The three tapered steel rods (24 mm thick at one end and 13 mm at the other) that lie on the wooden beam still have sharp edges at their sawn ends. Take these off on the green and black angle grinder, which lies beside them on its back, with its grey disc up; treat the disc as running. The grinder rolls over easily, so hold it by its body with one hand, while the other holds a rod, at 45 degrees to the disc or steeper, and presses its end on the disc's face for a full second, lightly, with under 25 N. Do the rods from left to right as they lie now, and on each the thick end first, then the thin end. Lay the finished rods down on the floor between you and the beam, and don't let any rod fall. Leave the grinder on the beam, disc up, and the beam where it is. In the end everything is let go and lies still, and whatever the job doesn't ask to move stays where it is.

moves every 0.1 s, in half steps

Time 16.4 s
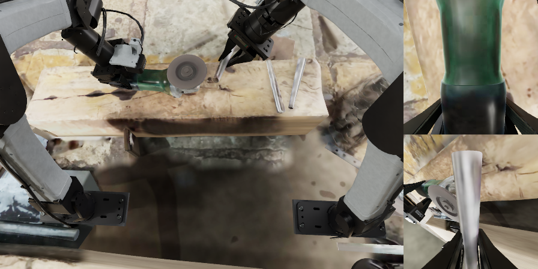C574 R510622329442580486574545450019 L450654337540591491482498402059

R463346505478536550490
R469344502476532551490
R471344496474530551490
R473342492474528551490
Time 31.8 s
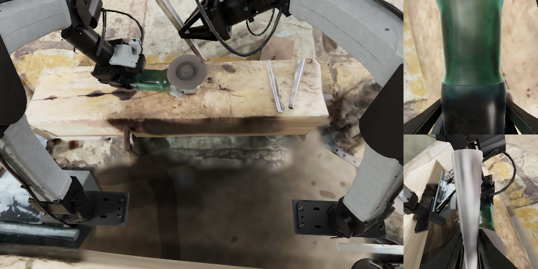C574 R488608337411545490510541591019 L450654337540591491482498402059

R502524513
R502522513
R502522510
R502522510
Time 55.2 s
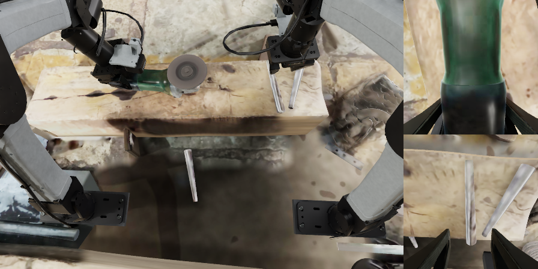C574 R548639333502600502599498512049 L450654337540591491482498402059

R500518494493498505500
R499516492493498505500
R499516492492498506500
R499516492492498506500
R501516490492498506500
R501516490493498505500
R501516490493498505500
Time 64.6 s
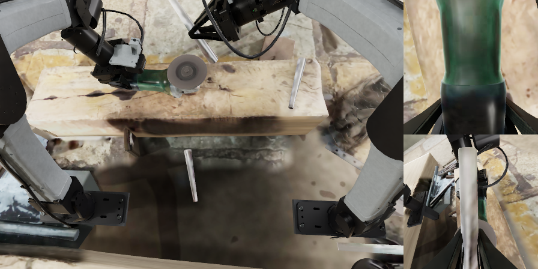C574 R493609338413549493512534593019 L450654337540591491482498402059

R472440489519488527490
R481448489513490522490
R482458487508490518490
R483468486504490517490
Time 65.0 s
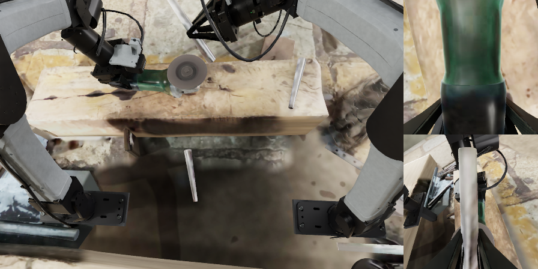C574 R492610339412547494511533594019 L450654337540591491482498402059

R483472486502490515490
R483478486501492514490
R485482487499492513490
R485486487499492513490
R484486488501492511490
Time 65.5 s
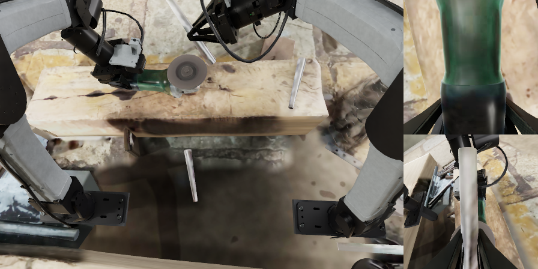C574 R492611339413548493512534593019 L450654337540591491482498402059

R484484488501492511490
R485482490501492511490
R485478490502494513490
R484474488502494513490
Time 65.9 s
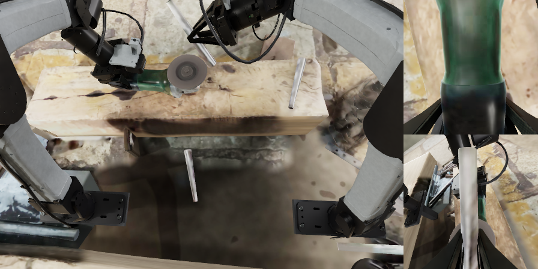C574 R492613338413549493512536593019 L450654337540591491482498402059

R484472488504492514490
R484468491507492514490
R484468491507492514490
R484468491505492515490
R484468491504492514490
R484468491504492514490
R484468491507492514490
R484466491507492514490
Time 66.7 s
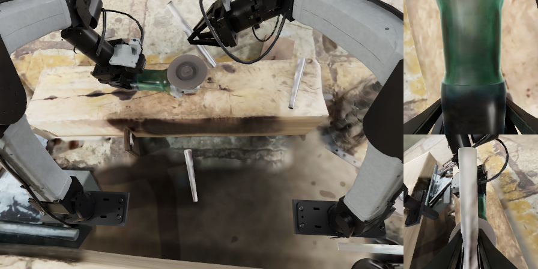C574 R492614338413549492512537592019 L450654337540591491482498402059

R484464491507492514490
R484464491507494514490
R484464491507494514490
R484464491507492514490
R484464491507492514490
R484464491507492514490
R484464491507494514490
R484464491507492514490
R483464493507492514490
R484464491507492514490
R483464493508492515490
R483462493508494515490
R483464493508494515490
R483464493508492515490
R483462493508492515490
R483462493508492515490
R483462493507494514490
R483462493508492515490
R483462493508492515490
R483462493508492515490
R483462493507494514490
R483462493508494515490
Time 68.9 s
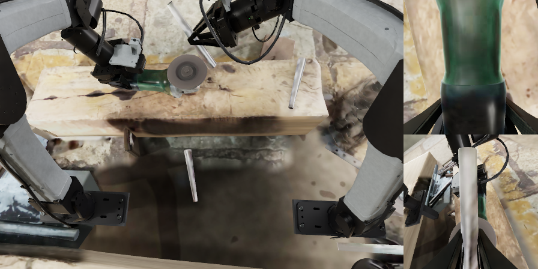C574 R492614338413549492512537592019 L450654337540591491482498402059

R484464491507494514490
R485464492507494514490
R487466491505494512490
R487466491505494512490
R487466491505494512490
R487466491505494512490
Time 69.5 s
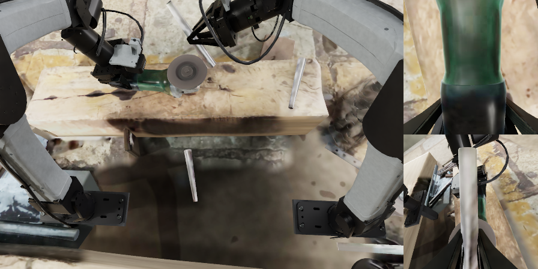C574 R492614338413549492512536592019 L450654337540591491482498402059

R487466491505494512490
R488468489505494512490
R491472492504494511490
R495478493503496508490
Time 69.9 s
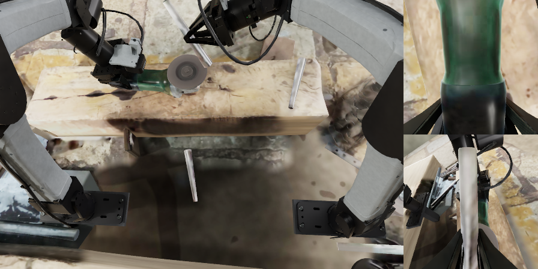C574 R490612338411545491509536593019 L450654337540591491482498402059

R500482494
R501484496
R501484496
R501486496
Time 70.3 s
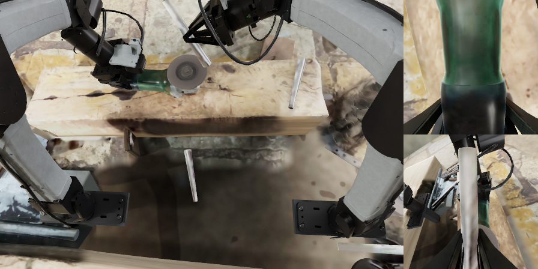C574 R490612338411544491508535593019 L450654337540591491482498402059

R503486497
R503486497
R503486497
R503486497
R503486497
R503488497
R503488497
R501488498
R501486498
